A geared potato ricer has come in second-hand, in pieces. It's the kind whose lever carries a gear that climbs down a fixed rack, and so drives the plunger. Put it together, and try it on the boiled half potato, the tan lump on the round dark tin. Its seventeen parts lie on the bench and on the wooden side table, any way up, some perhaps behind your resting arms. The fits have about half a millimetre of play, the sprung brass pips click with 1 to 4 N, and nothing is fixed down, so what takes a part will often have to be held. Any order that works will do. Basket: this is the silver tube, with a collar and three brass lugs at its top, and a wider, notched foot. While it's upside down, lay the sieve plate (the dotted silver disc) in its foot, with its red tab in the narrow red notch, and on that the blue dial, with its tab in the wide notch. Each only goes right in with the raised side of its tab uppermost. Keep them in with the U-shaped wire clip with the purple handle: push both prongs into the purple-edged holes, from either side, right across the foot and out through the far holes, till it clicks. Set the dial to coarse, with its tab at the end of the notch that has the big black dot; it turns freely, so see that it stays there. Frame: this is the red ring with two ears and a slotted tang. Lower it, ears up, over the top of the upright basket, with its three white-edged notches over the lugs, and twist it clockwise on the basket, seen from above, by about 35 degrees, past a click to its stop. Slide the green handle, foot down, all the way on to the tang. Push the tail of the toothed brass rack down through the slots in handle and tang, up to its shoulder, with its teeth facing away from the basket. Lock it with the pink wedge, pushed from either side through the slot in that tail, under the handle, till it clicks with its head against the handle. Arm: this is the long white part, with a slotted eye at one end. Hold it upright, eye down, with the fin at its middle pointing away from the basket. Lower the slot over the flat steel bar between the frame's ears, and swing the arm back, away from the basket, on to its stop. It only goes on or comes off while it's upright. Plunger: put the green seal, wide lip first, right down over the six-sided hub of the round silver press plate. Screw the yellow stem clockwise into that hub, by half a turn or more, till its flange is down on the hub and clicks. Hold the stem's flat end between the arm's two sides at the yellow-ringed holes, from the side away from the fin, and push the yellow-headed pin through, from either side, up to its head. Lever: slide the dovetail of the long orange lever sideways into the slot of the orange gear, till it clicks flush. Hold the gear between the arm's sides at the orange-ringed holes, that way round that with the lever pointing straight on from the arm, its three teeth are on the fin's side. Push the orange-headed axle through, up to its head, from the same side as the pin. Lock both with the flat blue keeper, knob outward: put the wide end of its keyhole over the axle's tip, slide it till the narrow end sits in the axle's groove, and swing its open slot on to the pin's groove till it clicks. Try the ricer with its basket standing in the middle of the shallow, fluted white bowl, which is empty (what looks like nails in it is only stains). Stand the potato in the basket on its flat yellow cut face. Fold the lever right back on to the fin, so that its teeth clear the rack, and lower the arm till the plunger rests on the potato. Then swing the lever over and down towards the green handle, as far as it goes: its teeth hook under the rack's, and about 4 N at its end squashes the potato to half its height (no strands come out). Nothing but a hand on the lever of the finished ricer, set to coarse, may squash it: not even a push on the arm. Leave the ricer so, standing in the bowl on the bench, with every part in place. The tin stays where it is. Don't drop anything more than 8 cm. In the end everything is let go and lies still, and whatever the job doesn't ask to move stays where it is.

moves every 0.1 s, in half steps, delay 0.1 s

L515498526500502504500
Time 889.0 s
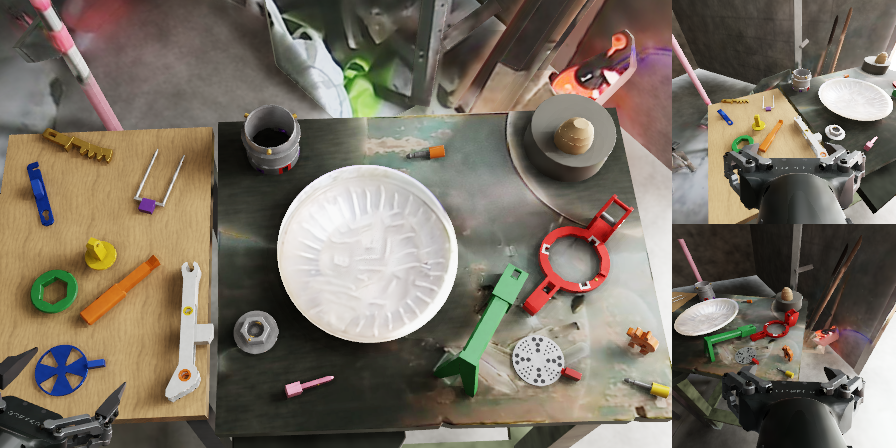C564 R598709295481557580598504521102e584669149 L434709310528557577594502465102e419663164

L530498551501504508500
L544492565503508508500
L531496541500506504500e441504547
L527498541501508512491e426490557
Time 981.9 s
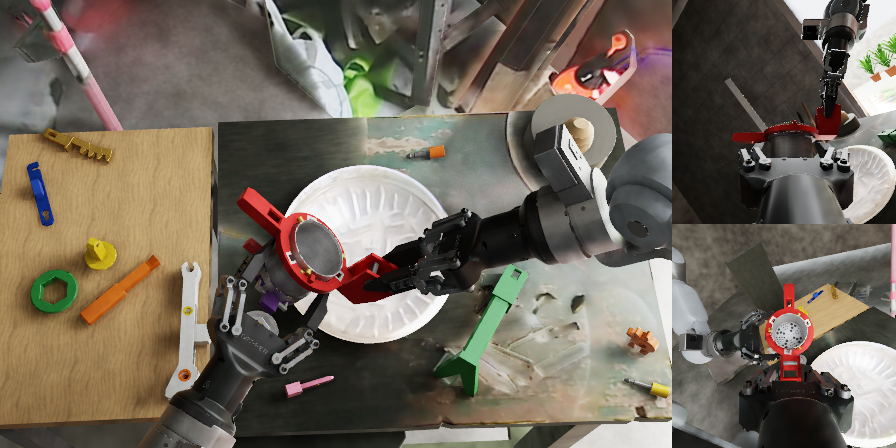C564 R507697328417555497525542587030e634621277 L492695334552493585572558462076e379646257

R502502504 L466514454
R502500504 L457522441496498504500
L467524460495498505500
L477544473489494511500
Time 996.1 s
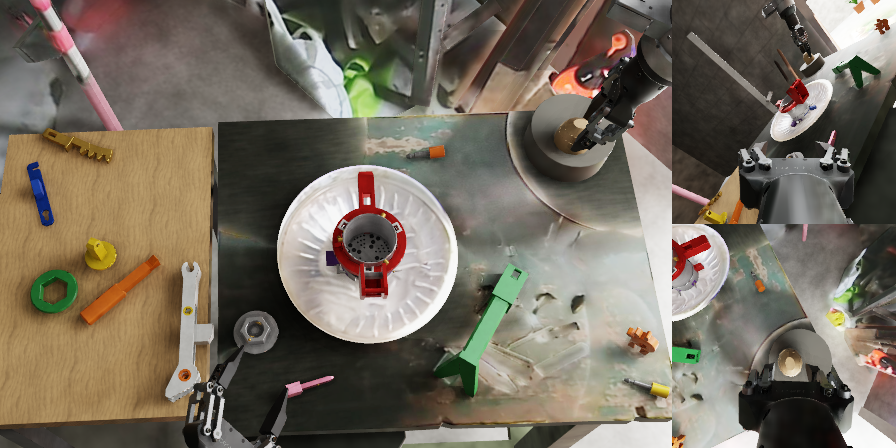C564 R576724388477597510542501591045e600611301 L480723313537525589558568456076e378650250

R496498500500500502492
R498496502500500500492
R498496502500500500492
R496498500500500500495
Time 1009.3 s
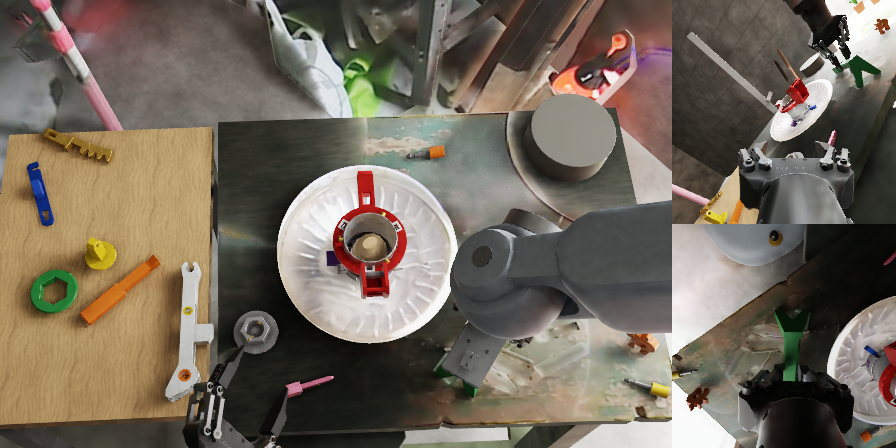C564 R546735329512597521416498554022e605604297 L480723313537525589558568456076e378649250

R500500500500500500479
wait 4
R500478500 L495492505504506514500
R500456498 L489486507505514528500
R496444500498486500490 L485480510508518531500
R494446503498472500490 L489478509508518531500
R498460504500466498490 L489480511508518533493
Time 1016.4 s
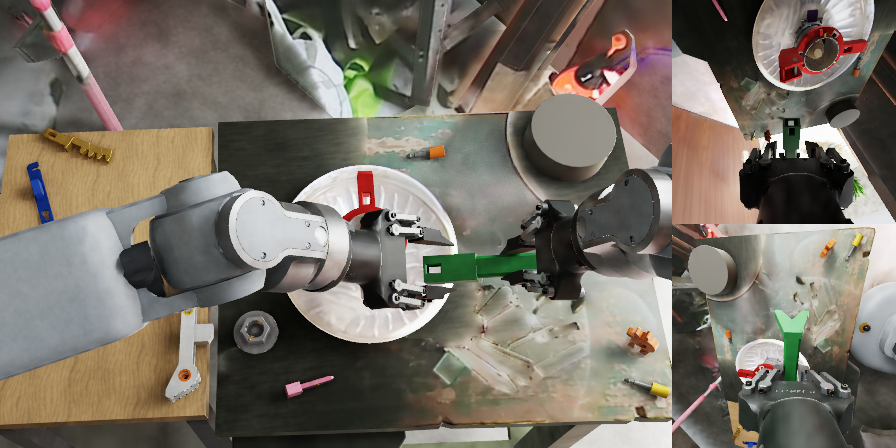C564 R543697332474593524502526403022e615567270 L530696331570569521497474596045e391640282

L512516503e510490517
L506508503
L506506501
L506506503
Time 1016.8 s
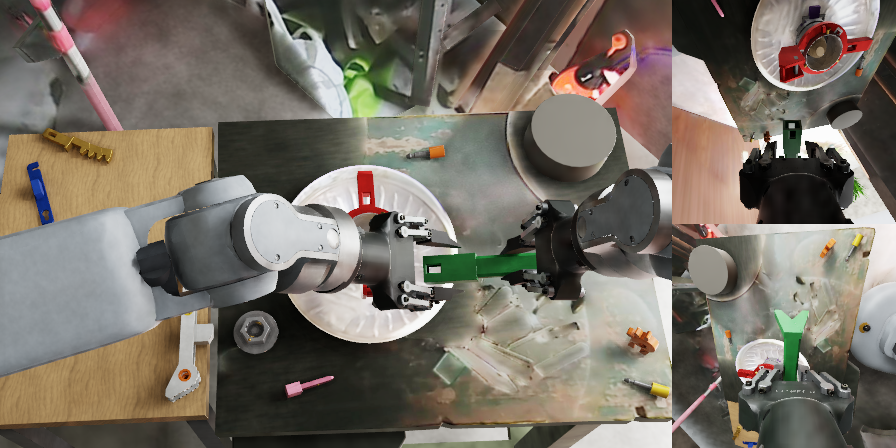C564 R543697332474593524502526403022e615567270 L532698331570569521497474597045e393639284

L508508503
L508508503e508488513
L506508501e505484511
L504506504
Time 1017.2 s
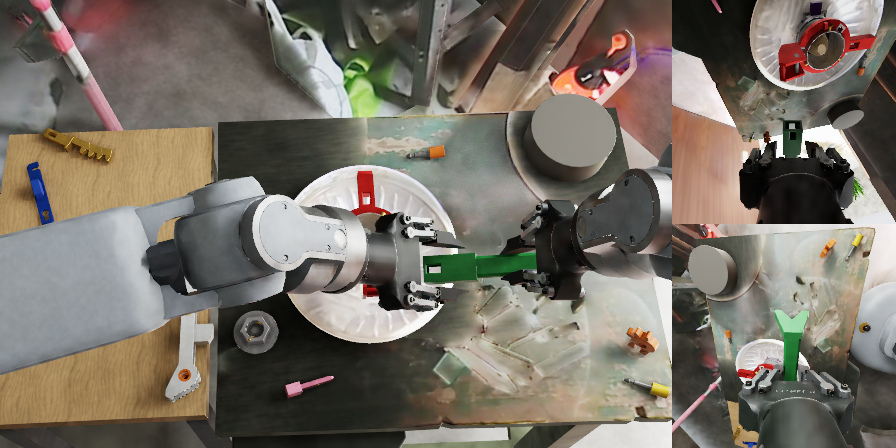C564 R543697332474593524502526403022e615567270 L533699332570569521497474597045e394639286

L504504502
hold
L500500500502500500460
L500500500502500500460
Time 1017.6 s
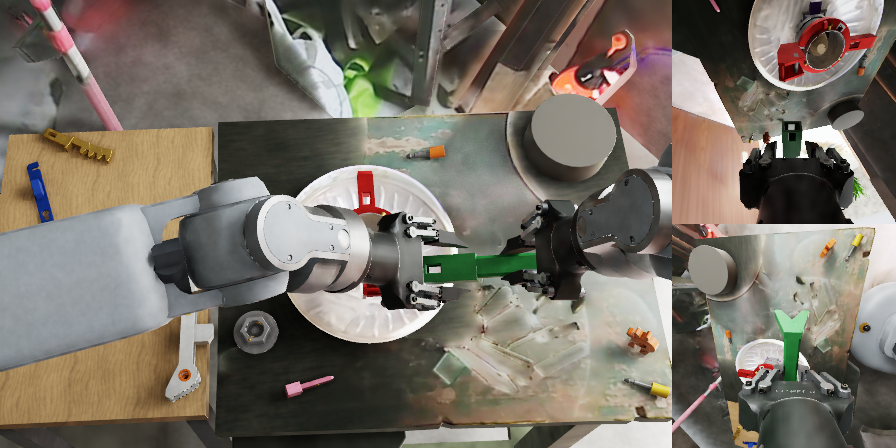C564 R543697332474593524502526403022e615567270 L534700332570569521497473596035e394638286

L500500498500502500466
L500500498500500500473
L500500498500500500473
L500500500500500500473
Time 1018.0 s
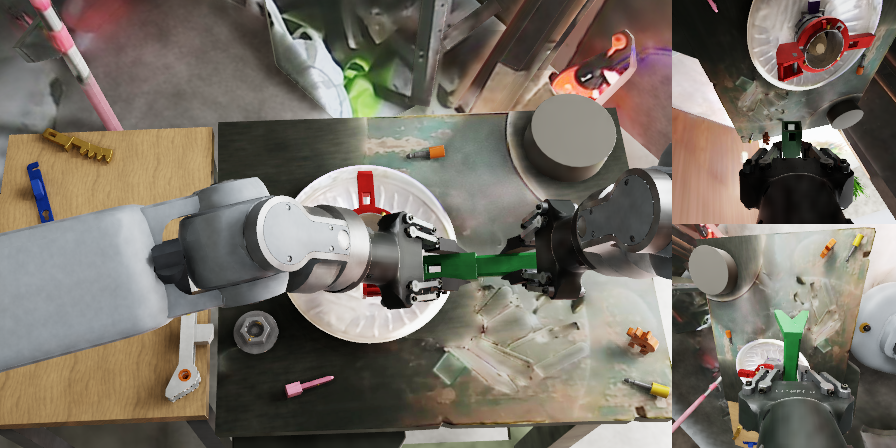C564 R543697332474593524502526403022e615567270 L534700332570568521497473596028e394638286

hold
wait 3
R500500498500500502514
R500500498500500502511
R500500500500500500509
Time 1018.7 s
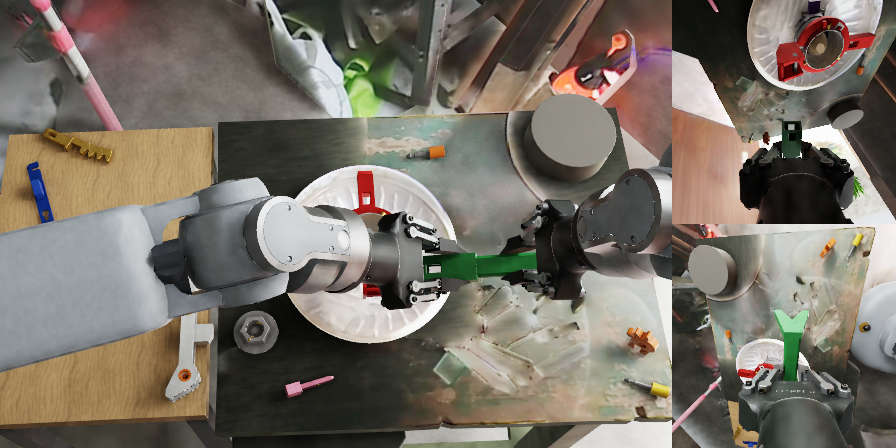C564 R543697331473593524502526403030e616567270 L534700332570568521497473596028e394638286

hold
hold
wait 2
R508482497
R513462490
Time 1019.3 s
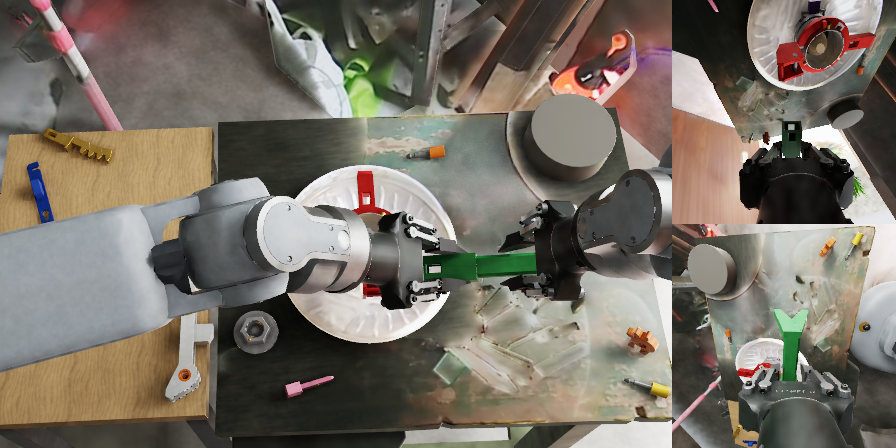C564 R543696331473593524502526403031e617566267 L534700332570568521497473596028e394638286

R516446486502506504500
R518442484503512508500
R509466489504520516500 Le501484506
R498492496507526521500 Le501480506
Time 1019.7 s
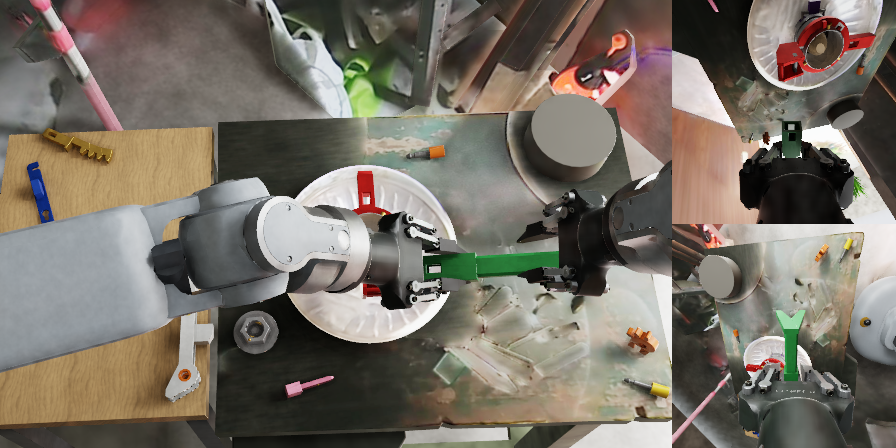C564 R546685330470591529492529404031e622565259 L534700332570568521497474596028e394637287

R495512493505530524500 L492498517493486505490
R493514491503530524500 L488498532485472508490
R493516491501528524505 L487494542487468506490
R491514495501528524505e547556489 L485498542487468506490
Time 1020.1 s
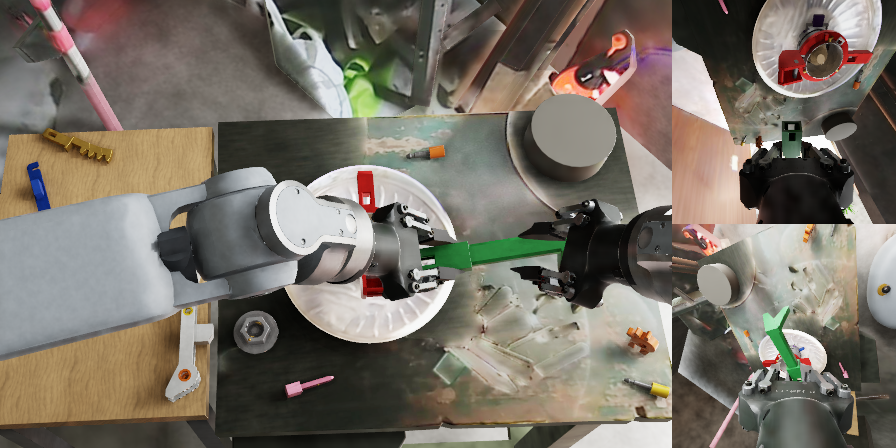C564 R544687331463584540467529410032e632573255 L531700337563573526482481597028e396636289

R489514495501528526506e545560489 L481504544485466506490e519484524
R487512493499528528500 L483502548487466506490e522462530
R485512494497528529500 L476508557489466507490
R488510497497526527500 L476512557489466505490
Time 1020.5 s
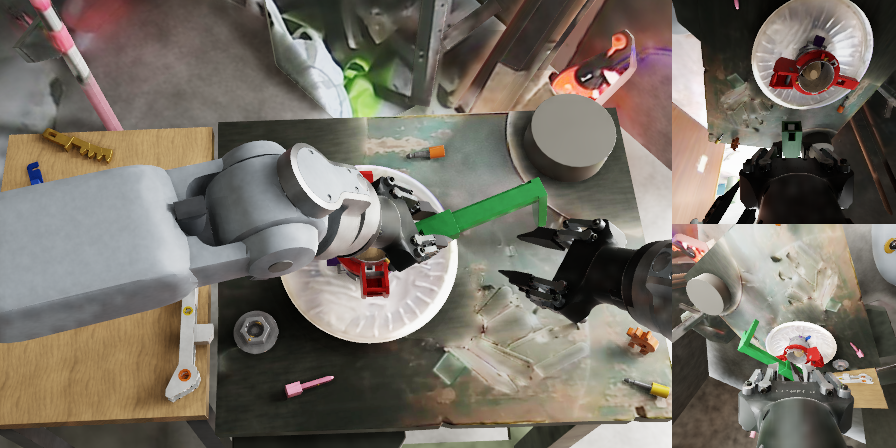C564 R543689331457576549444521420038e639583253 L528701346553578532459491591028e400633294

R488510497497526527500 L475516559489466505490e525478525
R488510497497526529500 L475516561491464505490e527478527
R487512495495526529500 L475516563493464505490
R489514495493526529500 L477520561492464503490
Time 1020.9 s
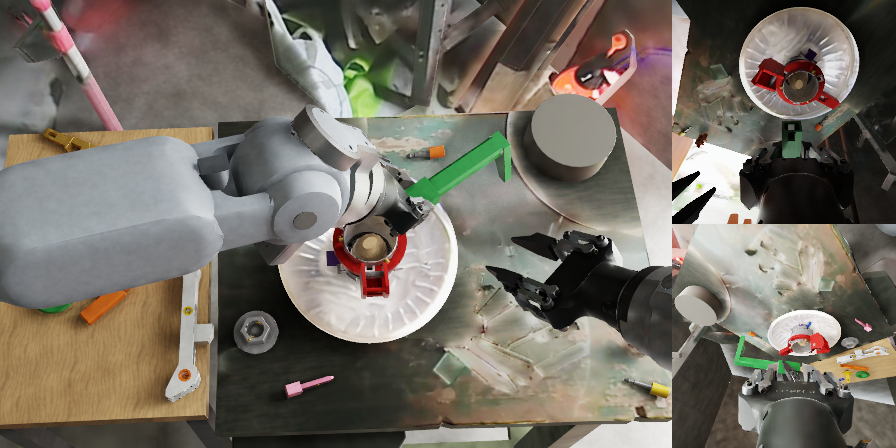C564 R541690332453568557427507432038e643591253 L522705358541583538438496578028e406630298

R488512497493524529505 L477524563494462503490
R488512497491524529505 L475528561494462503490e535482526
R488512499489524529505e514548500 L477530559494464501490e537476528
R490512499489524529500e512548501 L471528566496462502490
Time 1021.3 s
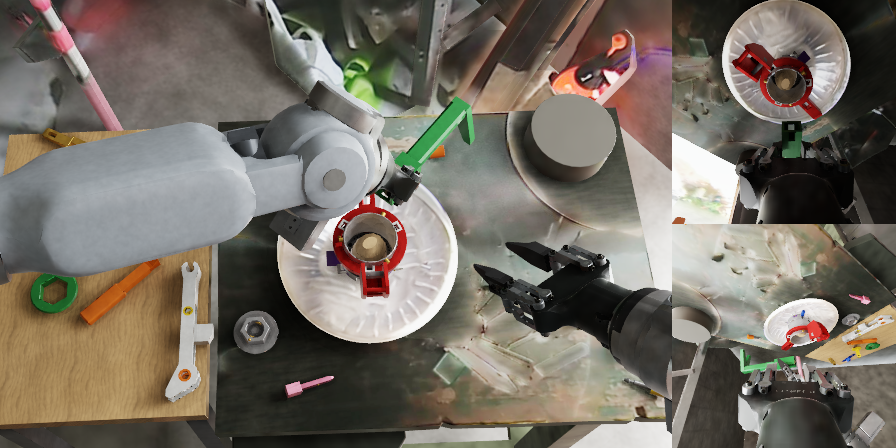C564 R538692332450561562417487446042e645599253 L518710369530585543419498559028e412631303

R490512499489524529500 L473532562496462502490
R490514499489522529500 L478536557498462500490
R488514499487522530500 L478536557500462500490
R490514501485520530500 L478538553500462500490e544516519
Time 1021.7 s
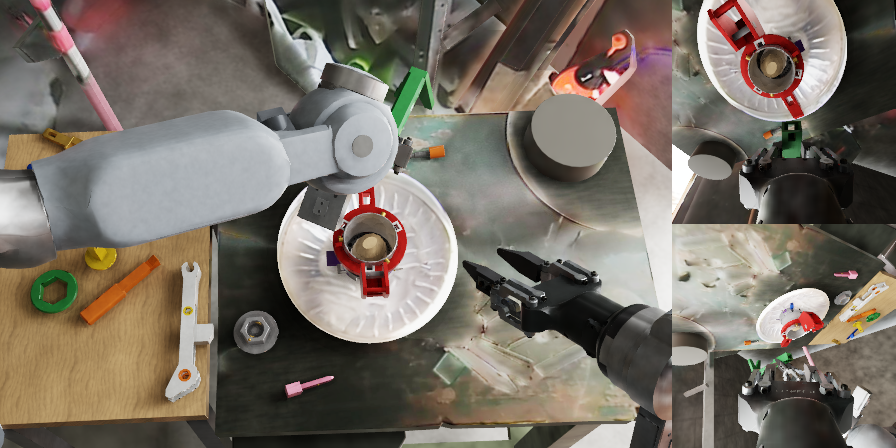C564 R536694332449555566414465463043e647606254 L513717381516586548406498535028e420632307

R490512501485518530500 L479536549500462500490e544520517
R492512503483520530500 L477538547500462500490
R492512503483518528505 L482538538502462498490
R490512503483516528505e507538493 L482536532504460498490
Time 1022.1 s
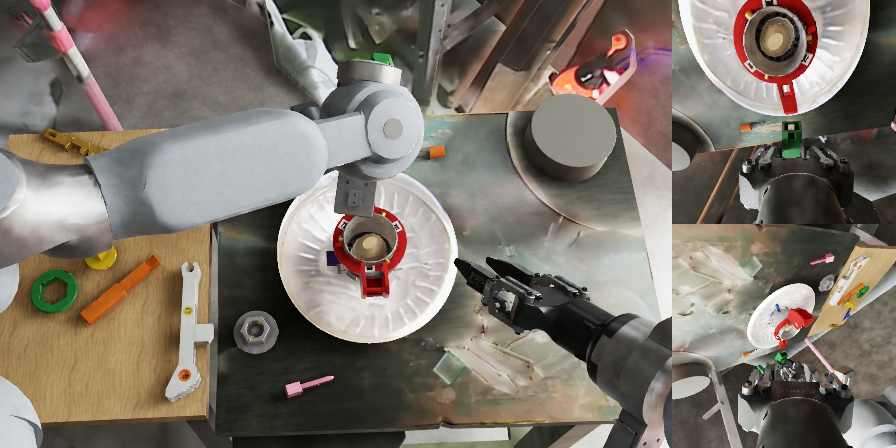C564 R534696333446552566420444479045e647612254 L509724390503585552400499508028e428637309

R493512505481516530506e507540491 L492524497502476500490
R493514505479518531500 L498512466500492500490
R495514507479516529500 L504502469
R490512503479512529500 L504502485
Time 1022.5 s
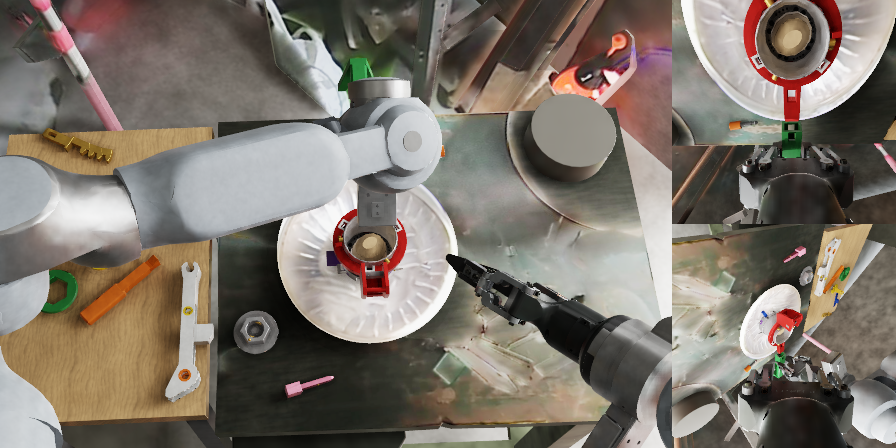C564 R532699333442549565433426497050e648618253 L508728387498585553400499497028e431640310

R493512505479512529500
R495514505479512529500
R495514505477510527500e505528489
R494514503475508527500e505528489
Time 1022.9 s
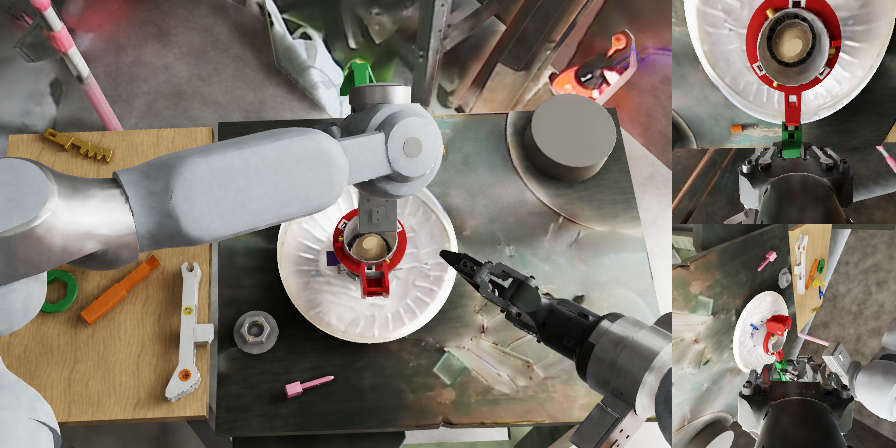C564 R529701333437548562450415515050e648622253 L508728387498585553400500497028e431641310

R493512505475508529500
R495516505475506527500
R495516507475504527500
R495514507475504527500
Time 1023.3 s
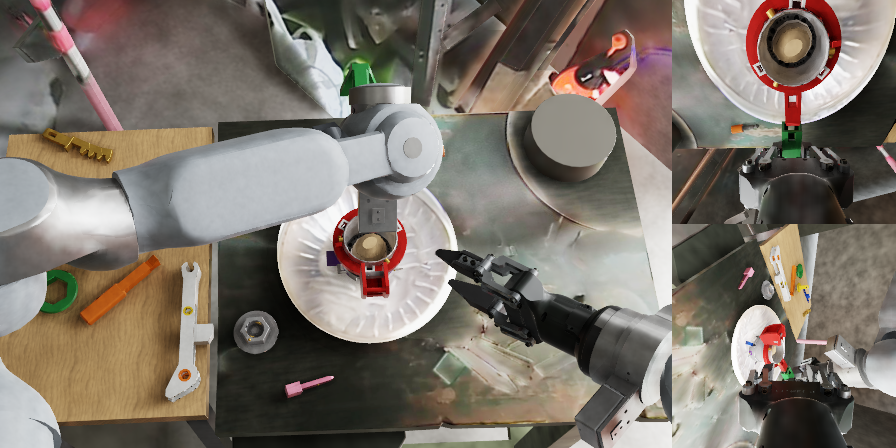C564 R527703334430545555469411533050e648626252 L508728387498585553400500497028e431641310

R495514507473504525500
R495514505473502525500
R495514507475500525500
R495518507473500523500e495524507
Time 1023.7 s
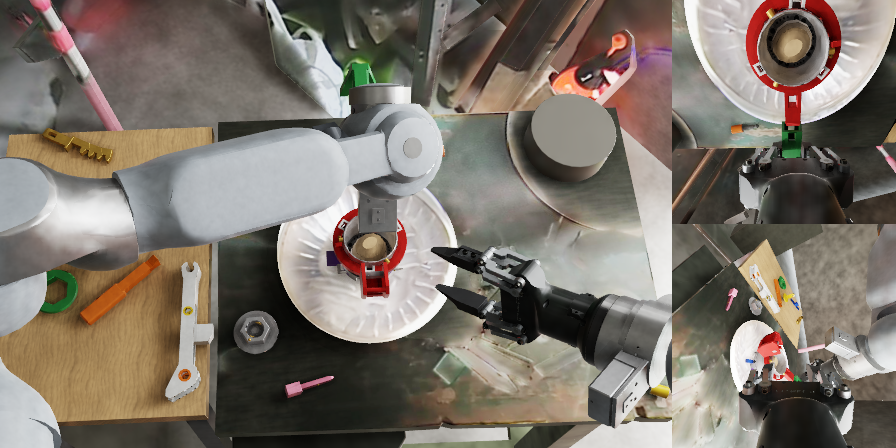C564 R525705334422540548487415551050e648629254 L508728387498585553400500497028e431641310

R495516507471498524500e493526509
R495514505471498526500
R497516506473496523500
R496518504472494521500 Le502488504
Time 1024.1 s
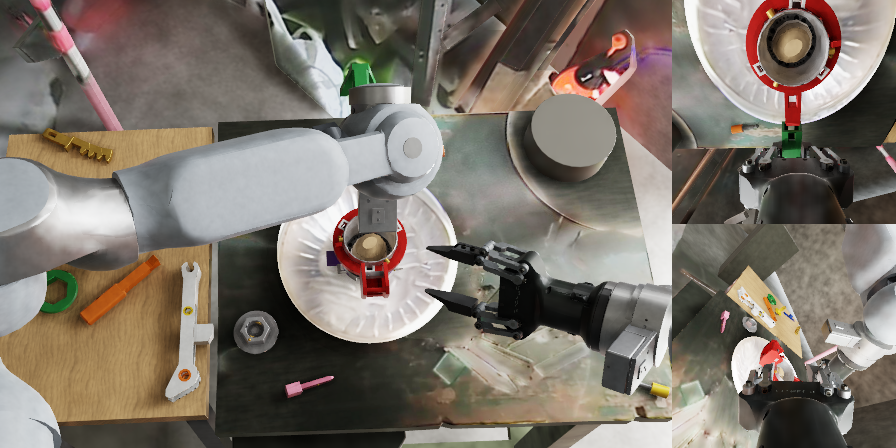C564 R523707334414534537500426568050e646633257 L508728387498585553400500497028e431640310

R497518506472494521500 Le502488504
R497518506470494522500 L500498504
R496520504470492520500 L502498502
R496520504472490519500e477538525
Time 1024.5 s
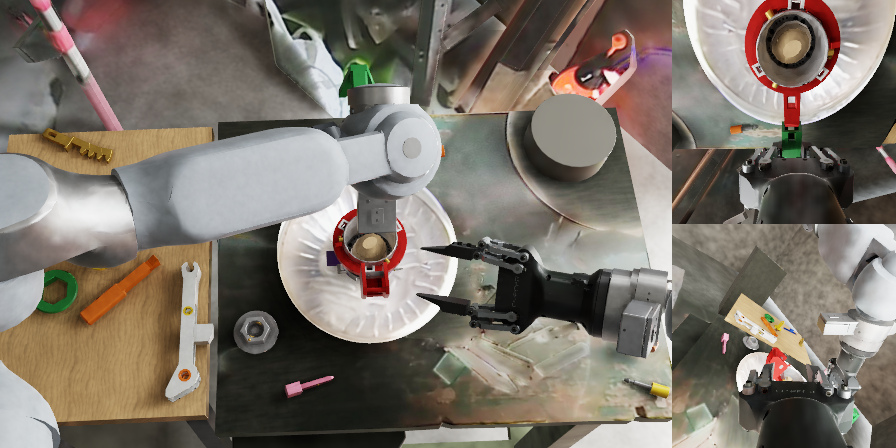C564 R521709335407526526507443582050e642637262 L508728387498585552400500497028e431639310

R498522504470490520500e474546523
R497520506470490520500
R497518506472488519500
R496520504472486519500e463556524
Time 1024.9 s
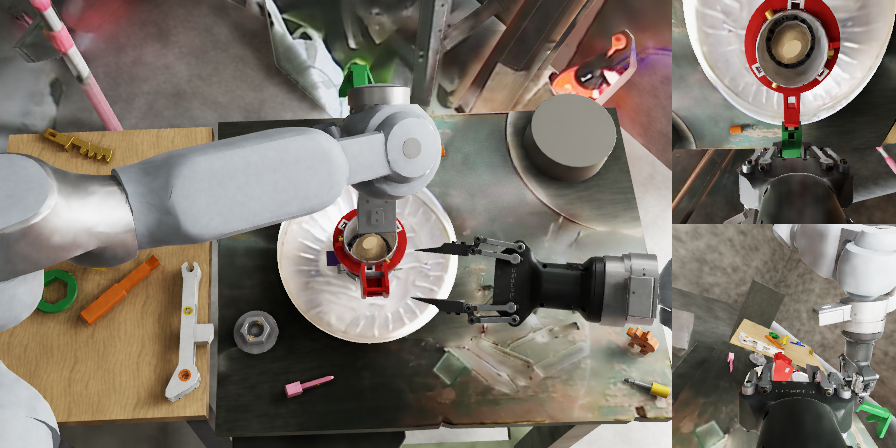C564 R520710335402514513507463593050e636645268 L508728387498585552400500497028e431639310

R498526504472486517500e462568517
R497520508472486517500
R495514507479490512500
R493512507489494505500e475546497
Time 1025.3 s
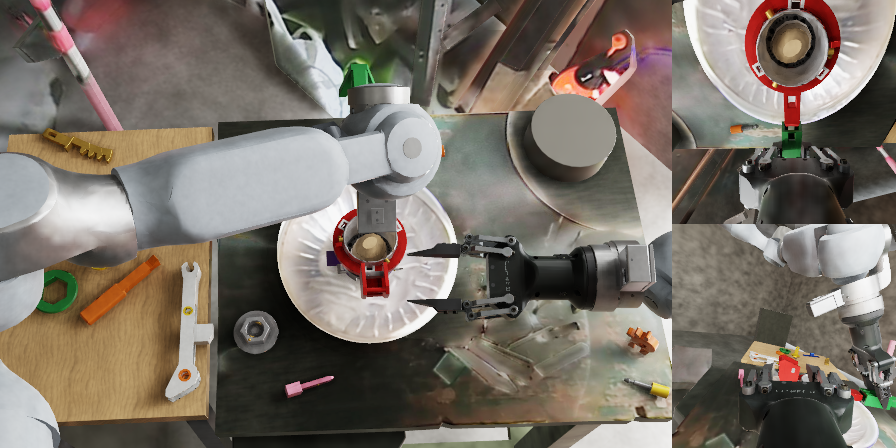C564 R518713335400504501500482598050e628655272 L508728387498585552400500497028e431639310

R492510501491496505500e482548486
R489504505491498507500
R488506501491496505500
R492506501492496503500e481534494
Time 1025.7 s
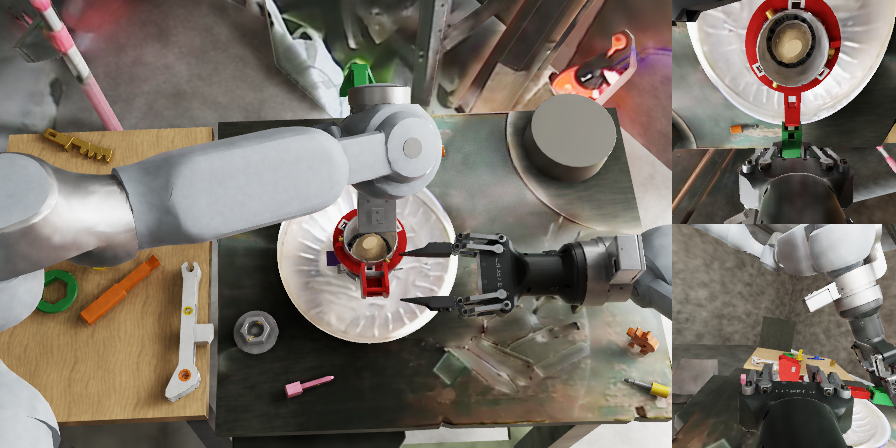C564 R516714335400500497497488599050e624662272 L508728387498585553400500497028e431639310

R498506500e491528489
hold
hold
hold
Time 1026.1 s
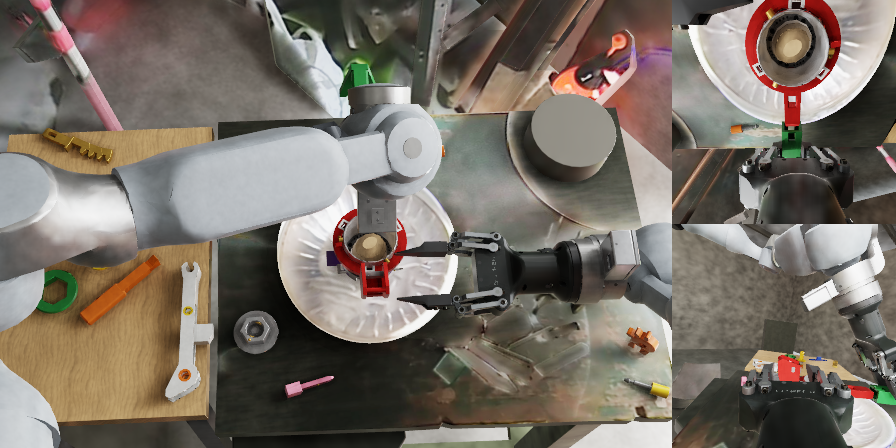C564 R516714336400499497497490599050e622665272 L508728387498585553400500497028e431639310

hold
R486510498500498500500
R474516499
R473514497500496502500
R480510498e479532492
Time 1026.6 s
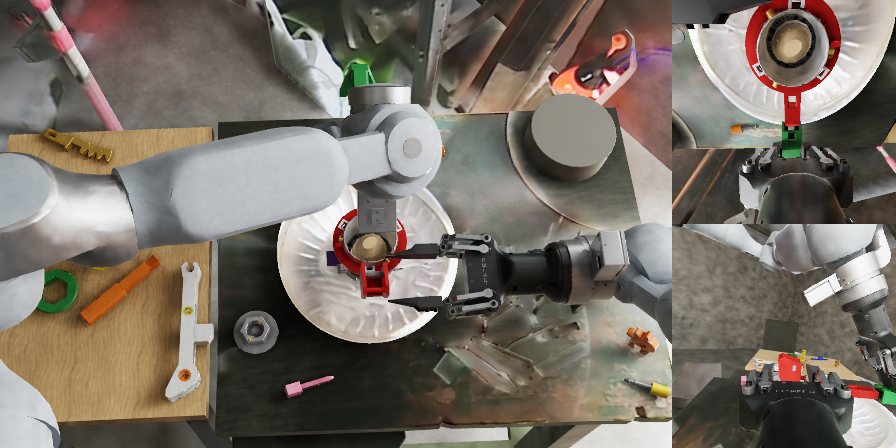C564 R512716335400499495495490599050e620667272 L508728387498585553400500497028e431639310

R482508500e482534486
R482500502
R488500501
R490500501
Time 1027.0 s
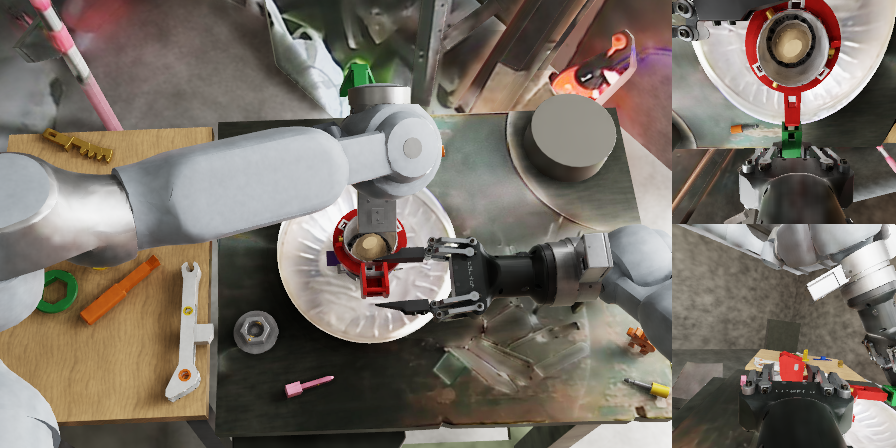C564 R509717335400499494494490599050e617671271 L508728387498585553400500497028e431639310

R488500499e491518491
R486500498e489522489
R488496499
R490496499
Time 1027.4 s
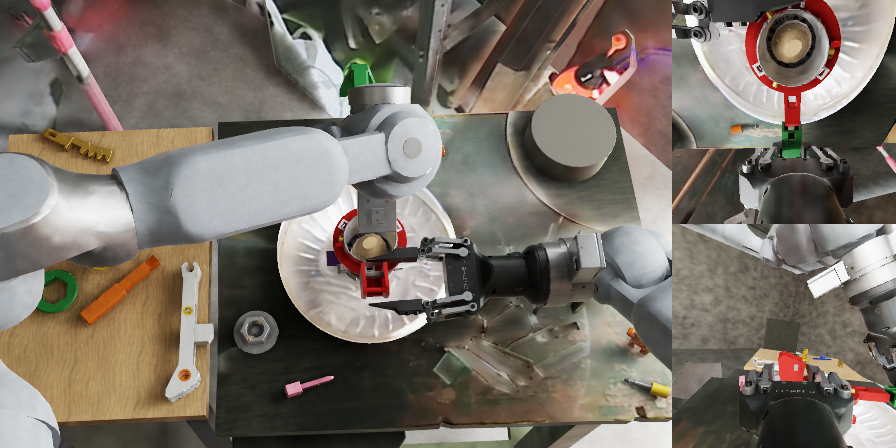C564 R508718335400499495495490599050e616673270 L508728387498585553400500497028e431639310

R490498499
R492498499e491512495
R496498498e493512495
R498496498500498502460
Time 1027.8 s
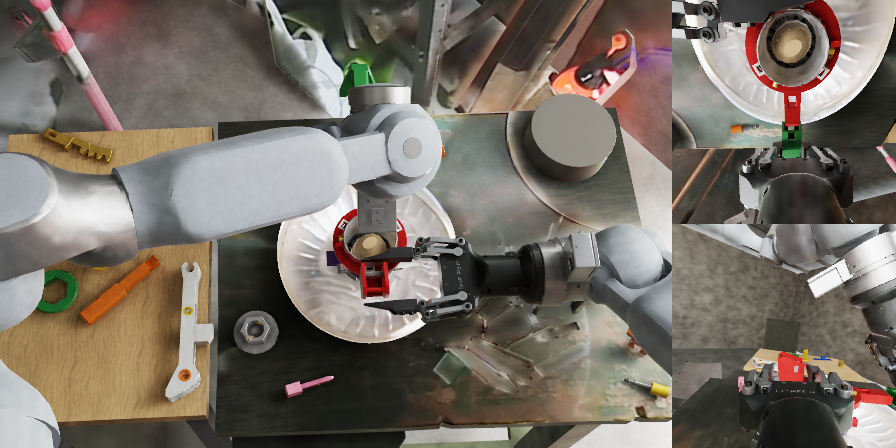C564 R507718335400499495495490599050e616674269 L508728387498585553400500497028e431639310

R498498498500498500460
R498500502500500500460
R498498500500500500462
R498498500500500500462
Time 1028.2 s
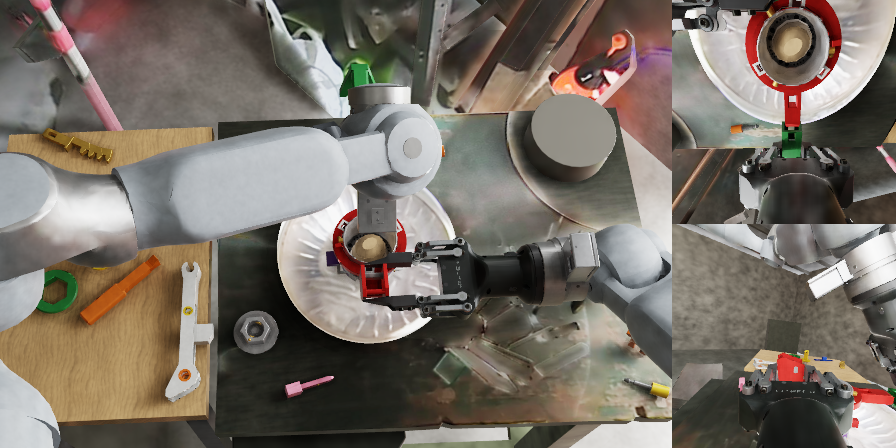C564 R506718335400499494494490599039e615675269 L508728387498585553400500497028e431639310

R498500500500500500462
R498500500
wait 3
L498498498500498502490
L495496495502496502490
L497496492
L499500488
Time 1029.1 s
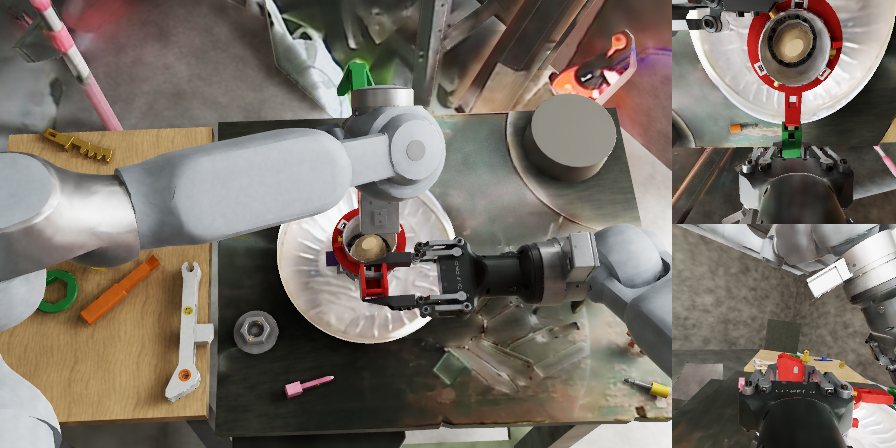C564 R506718335400499494494490599039e615675269 L508727386497584553400499495028e431639310

L497502488
L497502490
L501504488
L502504486
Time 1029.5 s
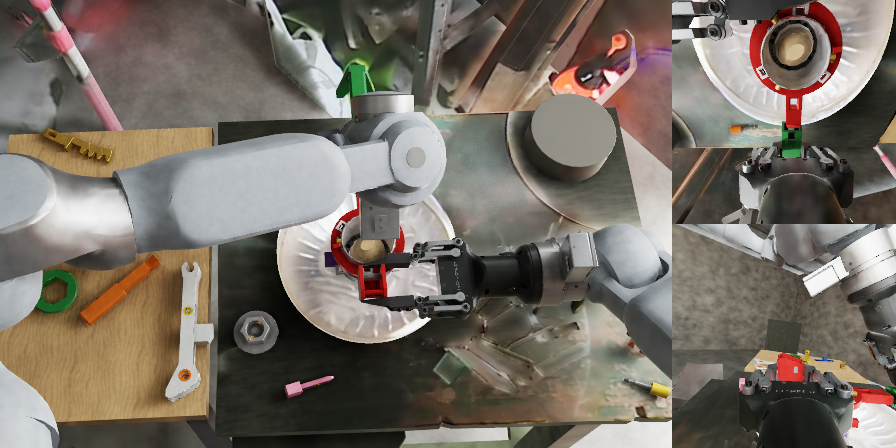C564 R506718335400499493494490599039e615675269 L507727385496584554400499495028e431639310

R502500504 L503504475
R502498504 L504504467e494490501
R503500508 L507508459e494490501
R505498511 L513508454
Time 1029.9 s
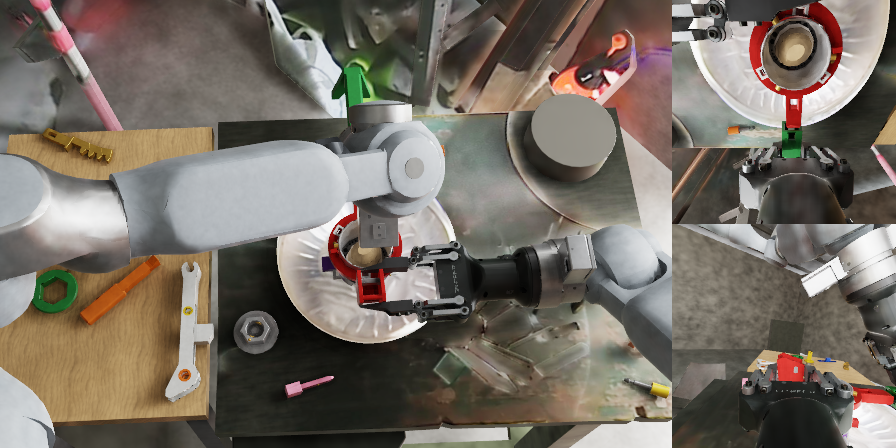C564 R505718332400499491491490599039e615675269 L506726383495583555400498493028e430638310

R506498517 L516508462496504498490
R509498523500508500490 L521510459494506499490
R509498525500508500490 L523510455494506499490
R509496527500508500490 L525512453494506499490
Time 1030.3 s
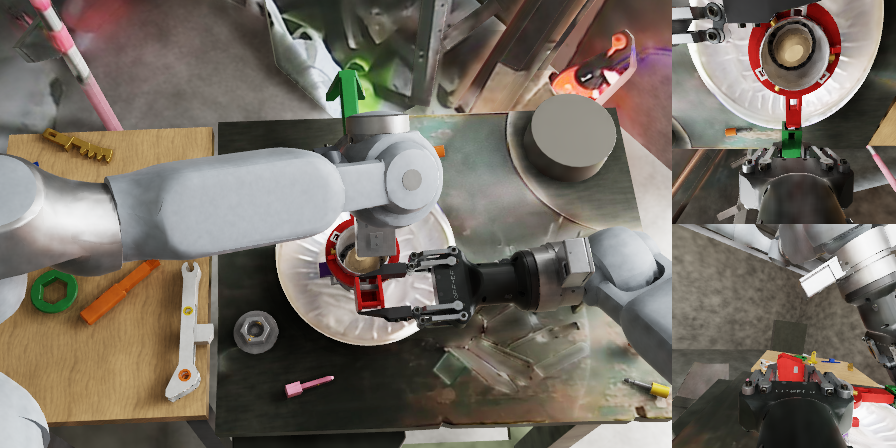C564 R505718331400499491491489599039e615675269 L505726382494583556400498493028e429638310

R509496525500506500490 L500500500500500500490
R505498511 L500500500500500500490
R502498504 L491498507
L490500503
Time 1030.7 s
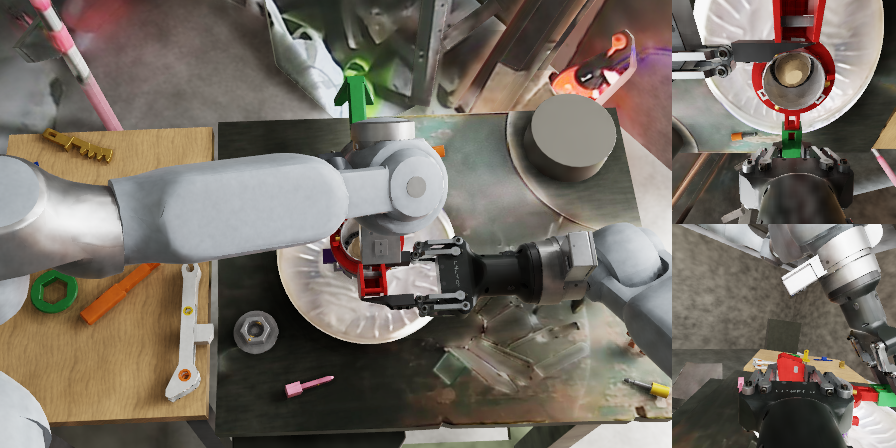C564 R506718335400499494494490599039e615675270 L507727380495583555400498494028e429638310

L492500503
L492500503
L494500503e498500500
L498500500e500500500
L500500500500500500490e500500500
Le498500498
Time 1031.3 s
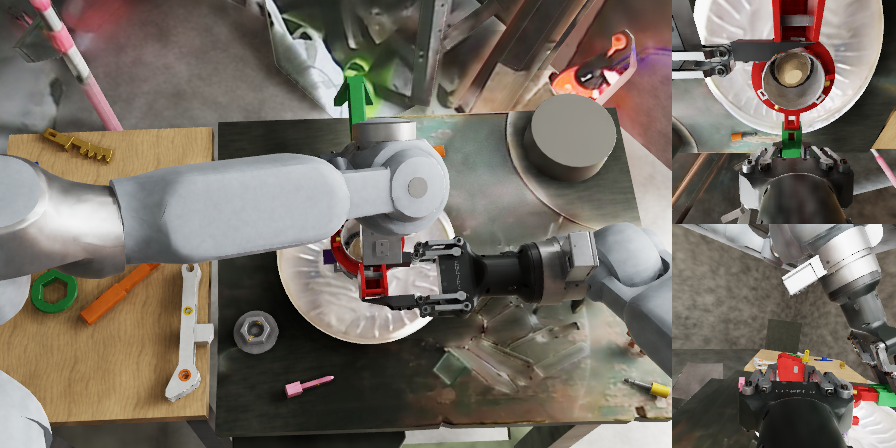C564 R506718335400499493494490599039e615675270 L507727380495583555400498494028e429638310

hold
L496500500
L496500500
L496500502
L496500502
L496500500
L496500500
L496500500
L496500502
L496500502
hold
L496500500
L496500500
L496502502498500500490
L496504502496498500490
L496504502494498501490
L496504502
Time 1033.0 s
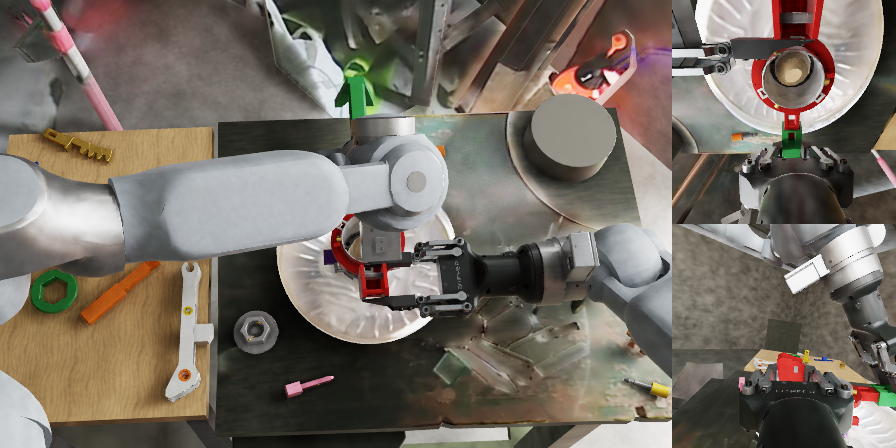C564 R506718335400499493494490599039e615675269 L507727380496585553400498494028e429638310

L498502498
L499502492e502484504
L499502488e502482504
L499504488
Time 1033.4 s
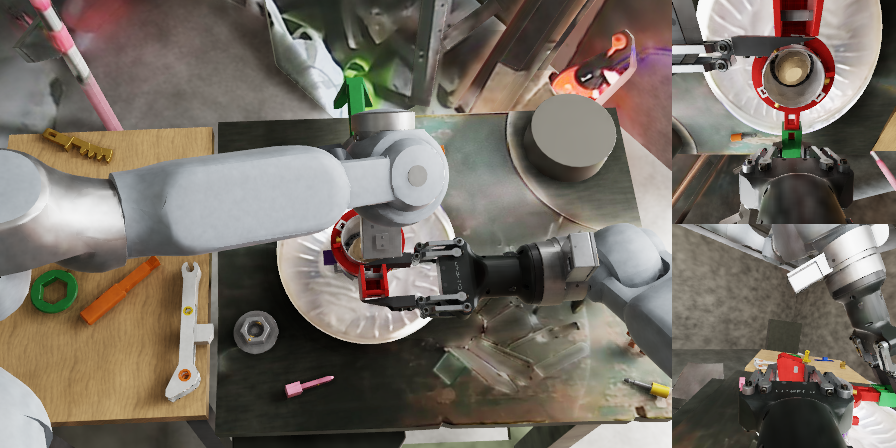C564 R506718335400499493493490599039e615675269 L507727379495585553400498494028e430636310

L500504486
L500504486
L501504490
L499502494e500492502
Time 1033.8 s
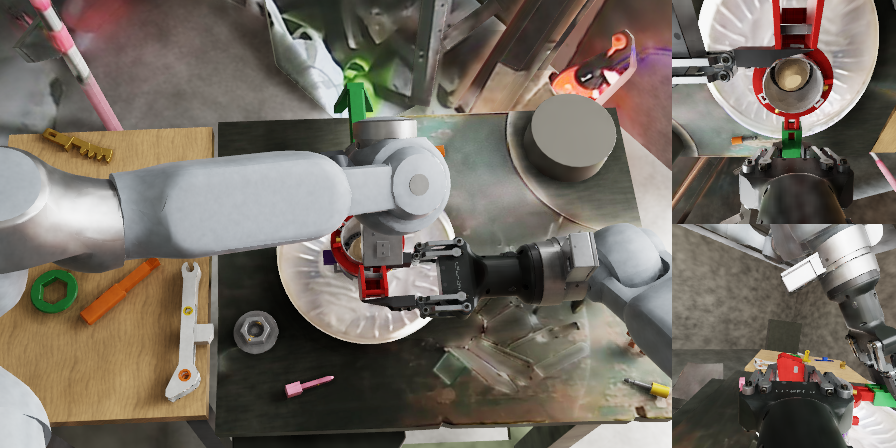C564 R506718335400499493494490599039e615675270 L507727377495585553400498494028e430635310

L500502496e500492502
L500502496
hold
hold
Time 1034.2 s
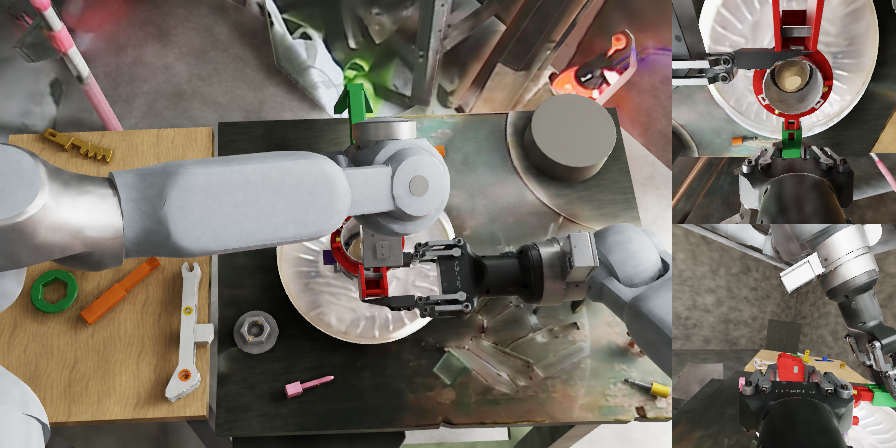C564 R506718335400499493494490599039e615675270 L507727377495585553400498494028e430635311

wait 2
L499502494
L501502490
L501502488
L500502486
L501502488
